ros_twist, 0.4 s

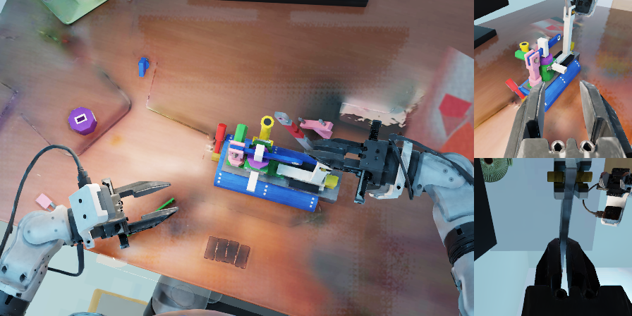R 303 -46 209, 0 99 -17, -100 0 1, 6. L 197 131 155, 55 -82 -15, -82 -56 5, 32. Camera 97 3 961, 22 6 -97, 26 -96 0

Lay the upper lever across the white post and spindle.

right_twist: {linear: {x: 0.001, y: 0.035, z: -0.024}, angular: {x: -0.69, y: 0.01, z: 0.00}}
right_gripper: {position: 0.000}
left_twist: {linear: {x: 0.000, y: 0.000, z: 0.000}, angular: {x: 0.00, y: 0.00, z: 0.00}}
left_gripper: {position: 0.033}
